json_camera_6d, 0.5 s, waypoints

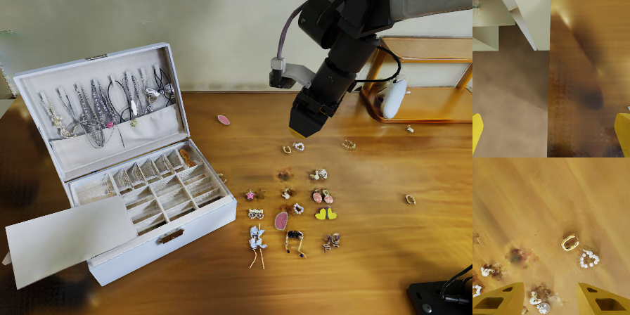R 122 -59 575, -33 64 70, 46 -54 71, 36. L -500 -159 332, -7 29 95, 100 -5 9, 94. Camera 453, 4 -70 -71
{"right": {"position": [0.122, -0.059, 0.575], "rotation": [-0.823, -0.556, 0.118, 0.464, -0.536, 0.705], "gripper": 0.036}, "left": {"position": [-0.500, -0.159, 0.332], "rotation": [-0.069, -0.956, 0.285, 0.995, -0.046, 0.088], "gripper": 0.094}}

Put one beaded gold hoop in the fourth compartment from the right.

{"right": {"position": [0.234, -0.062, 0.630], "rotation": [-0.711, -0.519, 0.475, 0.702, -0.486, 0.520], "gripper": 0.037}, "left": {"position": [-0.500, -0.159, 0.332], "rotation": [-0.069, -0.956, 0.284, 0.995, -0.046, 0.088], "gripper": 0.094}}
